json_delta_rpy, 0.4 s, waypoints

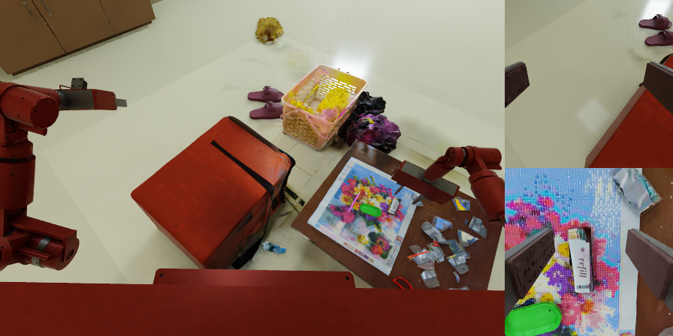R 558 -557 58, 16 -14 -98, -62 -78 1, 58. L 646 419 407, 75 2 -66, 3 -100 0, 94. Base. Camera 113 -5 841, 59 2 -81, 2 -100 -1

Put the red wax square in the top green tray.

{"right": {"position": {"x": -39.6, "y": -81.5, "z": -10.1}, "rotation": {"roll": -11.4, "pitch": -9.3, "yaw": -1.5}, "grip": 0.61}, "left": {"position": {"x": -0.1, "y": 0.0, "z": 0.0}}, "base": {"forward": 0.0, "left": 0.0, "turn_left": 0.1}}
